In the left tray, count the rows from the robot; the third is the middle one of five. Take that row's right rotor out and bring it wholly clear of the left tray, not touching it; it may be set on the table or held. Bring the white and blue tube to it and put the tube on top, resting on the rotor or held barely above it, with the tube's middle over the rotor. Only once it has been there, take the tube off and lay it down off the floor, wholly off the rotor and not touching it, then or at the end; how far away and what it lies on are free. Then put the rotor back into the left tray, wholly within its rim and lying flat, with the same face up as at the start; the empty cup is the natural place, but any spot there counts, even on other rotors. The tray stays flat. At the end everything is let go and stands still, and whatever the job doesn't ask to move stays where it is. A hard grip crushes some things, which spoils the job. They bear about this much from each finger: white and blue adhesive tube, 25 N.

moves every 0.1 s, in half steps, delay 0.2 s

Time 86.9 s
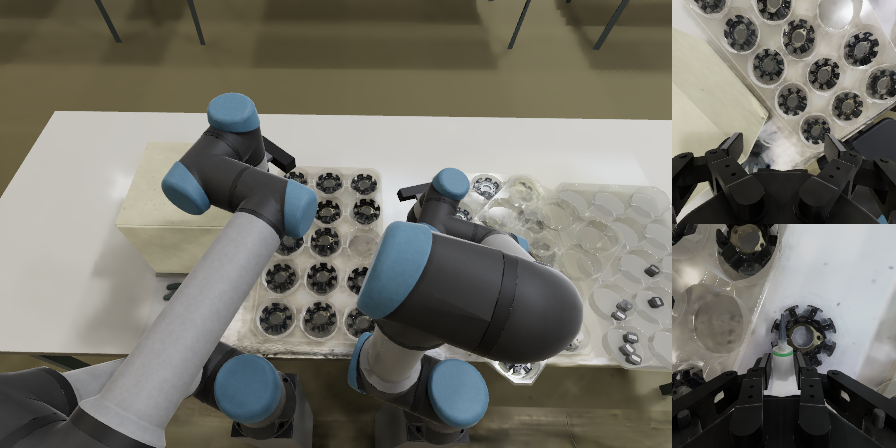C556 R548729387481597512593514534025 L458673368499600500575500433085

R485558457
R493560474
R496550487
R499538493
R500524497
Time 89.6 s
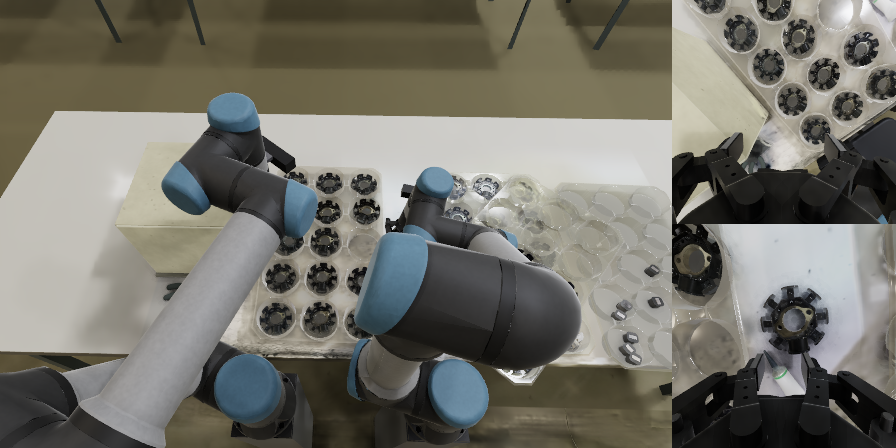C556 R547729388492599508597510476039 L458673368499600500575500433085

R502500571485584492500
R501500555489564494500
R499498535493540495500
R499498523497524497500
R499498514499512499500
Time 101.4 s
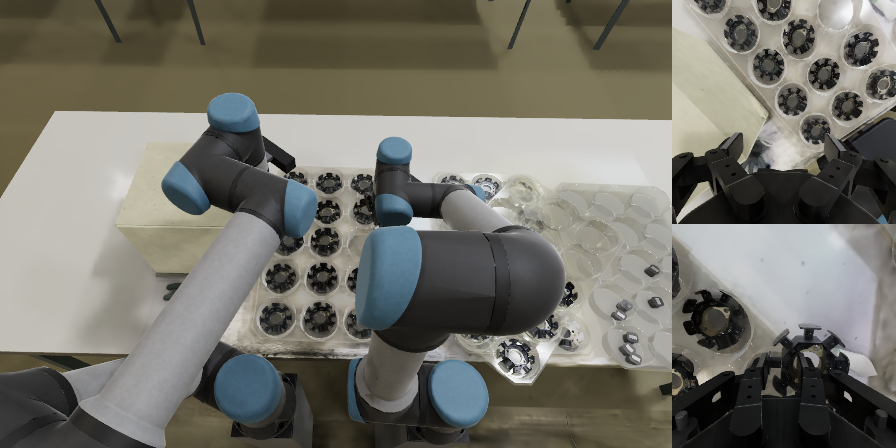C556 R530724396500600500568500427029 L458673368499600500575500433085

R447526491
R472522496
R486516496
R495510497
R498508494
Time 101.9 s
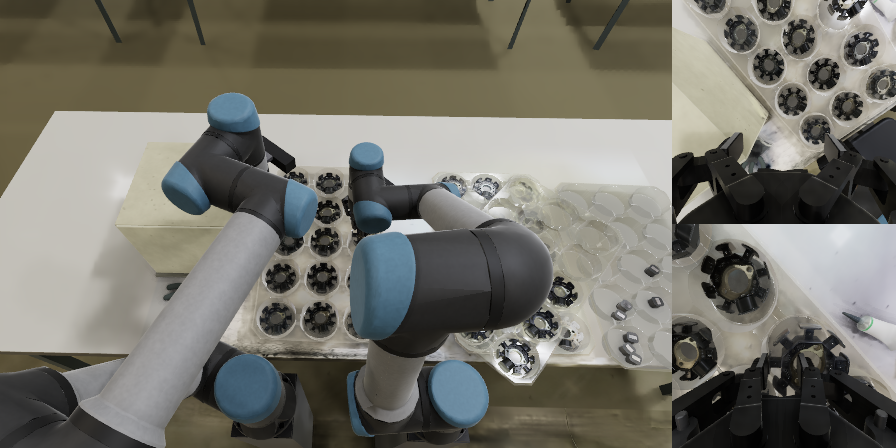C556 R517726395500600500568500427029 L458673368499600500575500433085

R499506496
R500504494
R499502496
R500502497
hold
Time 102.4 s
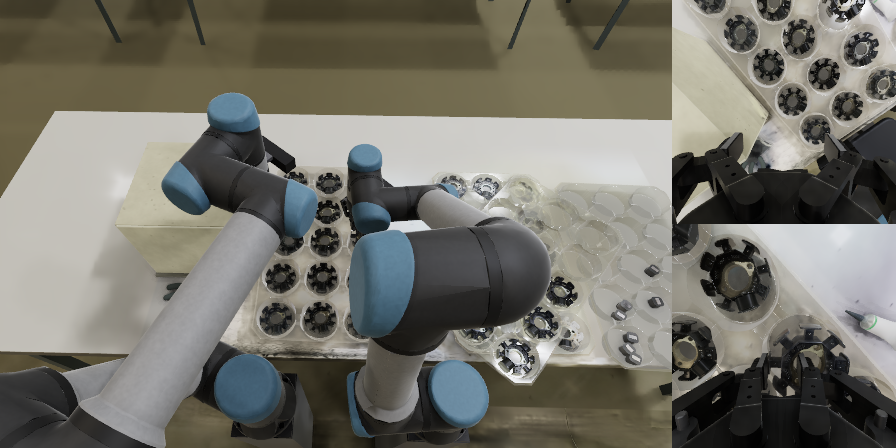C556 R516727395500600500568500427029 L458673368499600500575500433085

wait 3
R500508500
R500518500
R500540500
R500560500
R500562500
R500558500
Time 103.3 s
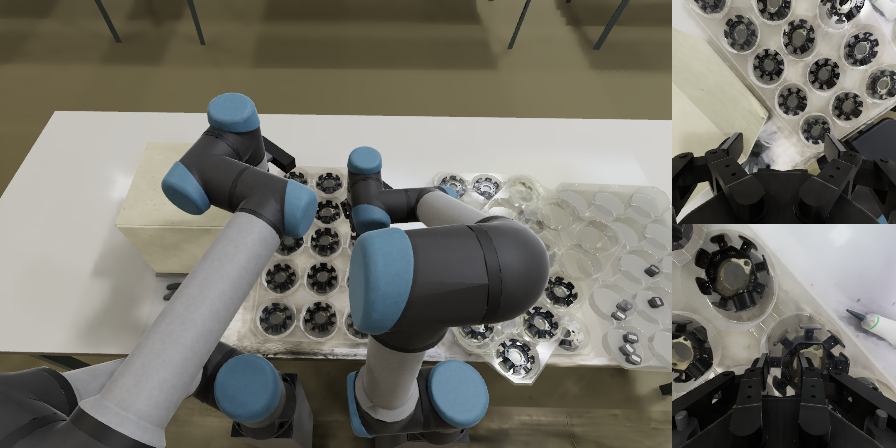C556 R516729394500600500568500427029 L458673368499600500575500433085

R500546500
R500536500
R500524500
R501514501
R501508501500500500514
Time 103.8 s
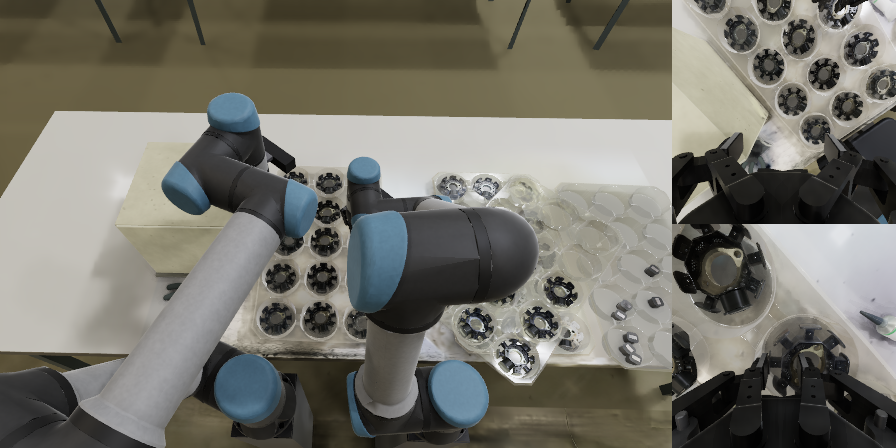C556 R516737394500600500568500427029 L458673368499600500575500433085

R501504501500500500510
R500502500500500500510
R500500500500500500510
R500500500500500500509
hold
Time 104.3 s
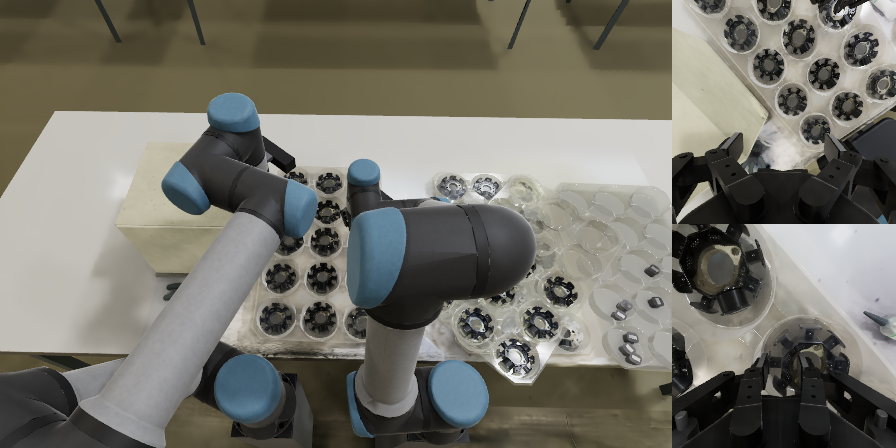C556 R516738394500600500568500427035 L458673368499600500575500433085

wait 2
R500488500
R500476500
R499442499
R497408500
R484380488501500501540
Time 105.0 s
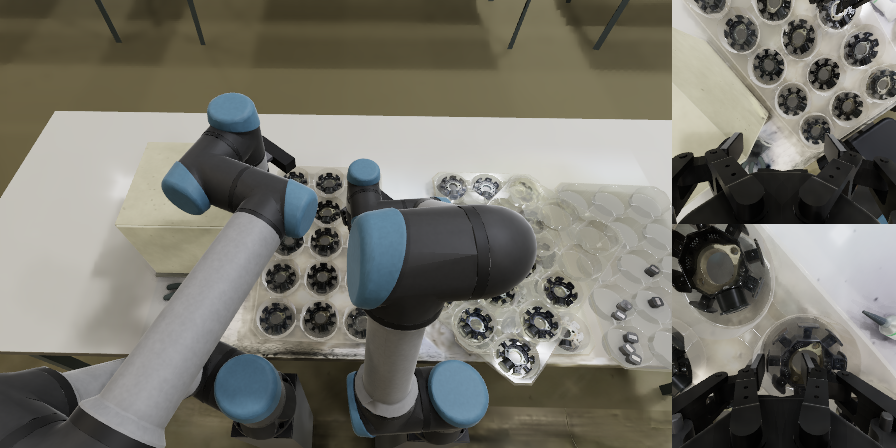C556 R516738394500600499568499427038 L458673368499600500575500433085

R469360477501500501540
R462368469501500501540
R459382466501500501540
R466412474500500500537
R474436480501500499522
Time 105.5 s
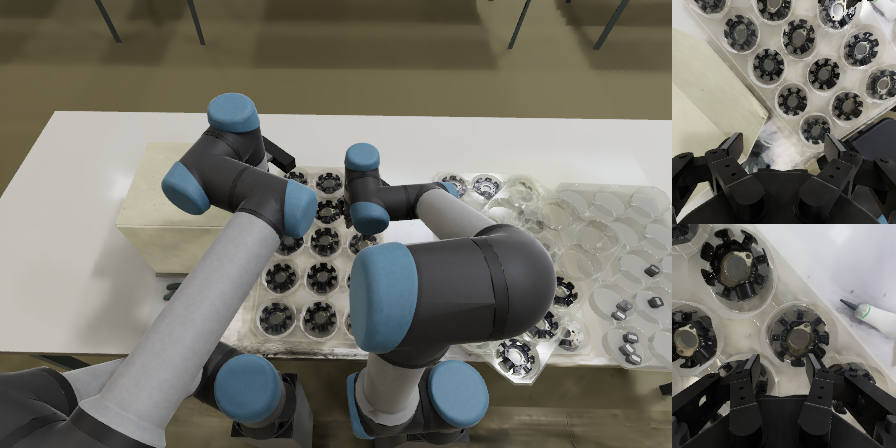C556 R514722391500600499568499427056 L458673368499600500575500433085

R482458489501500499508
R490472495503500500507
R494482500
R496486501
R497490503
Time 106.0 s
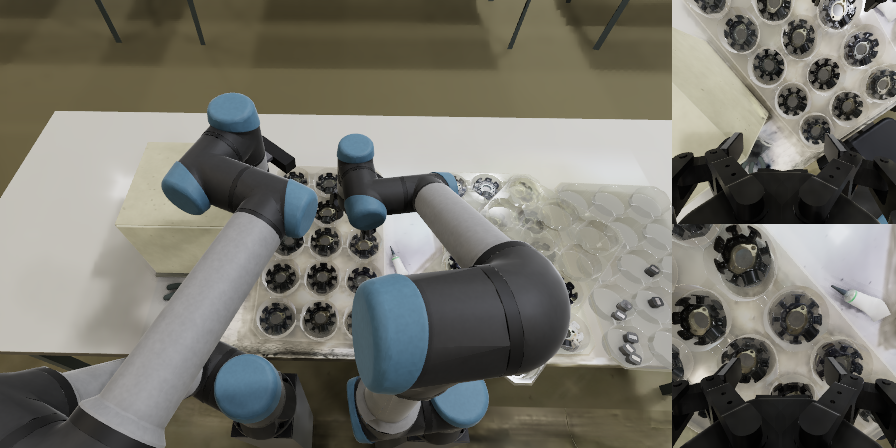C556 R510714388500600499568499427085 L458673368499600500575500433085

R497492503
R499494501
R499494501
hold
hold
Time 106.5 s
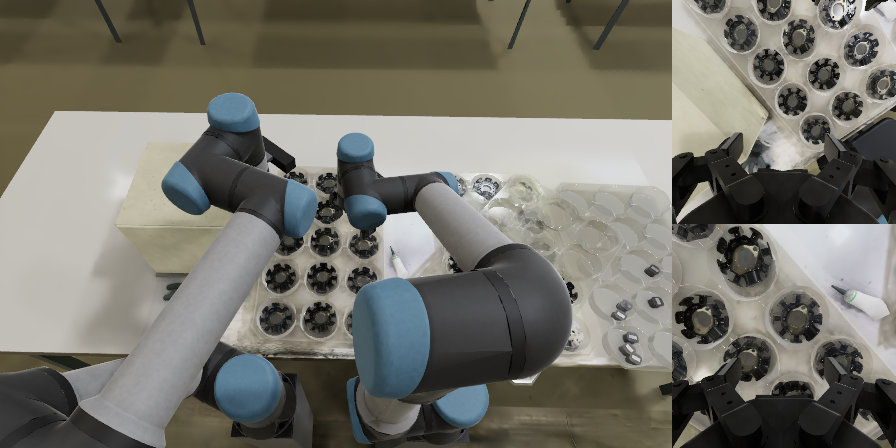C556 R510713388500600500568500427085 L458673368499600500575500433085

hold
hold
hold
hold
hold
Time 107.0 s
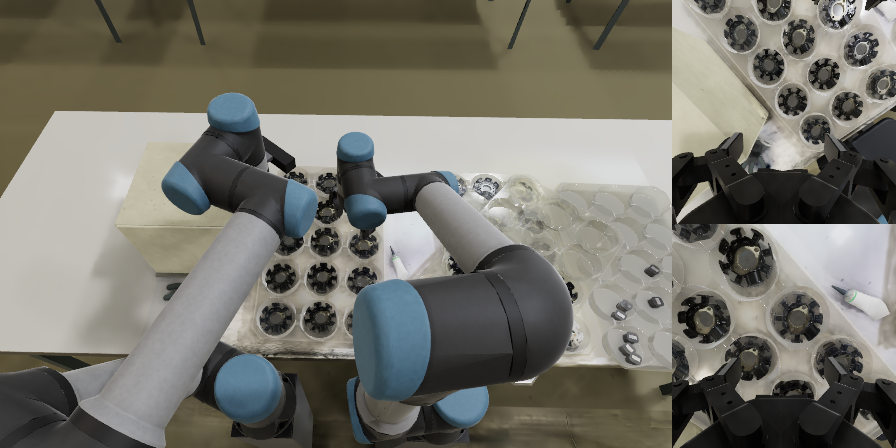C556 R510712388500600500568500427085 L458673368499600500575500433085

hold
hold
hold
hold
hold
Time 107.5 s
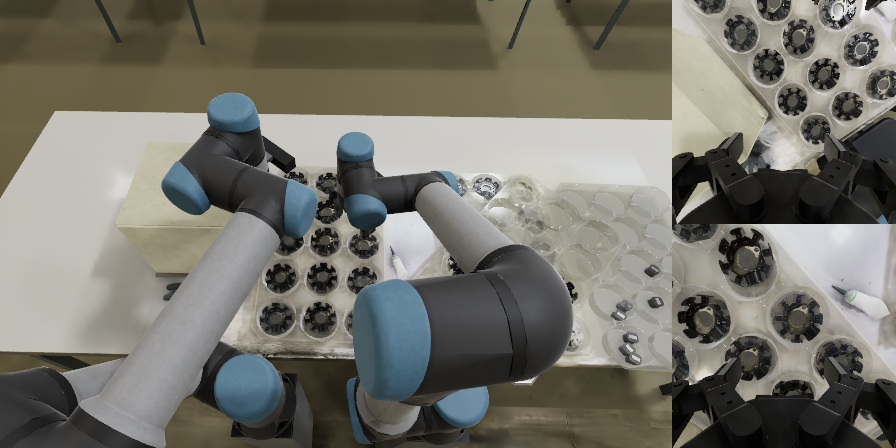C556 R510712388500600500568500427085 L458673368499600500575500433085

hold
hold
hold
hold
hold
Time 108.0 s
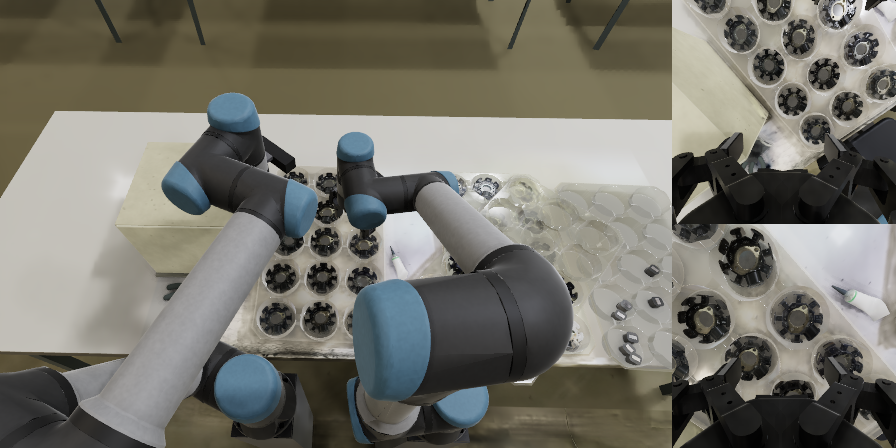C556 R510712388500600500568500427085 L458673368499600500575500433085

done
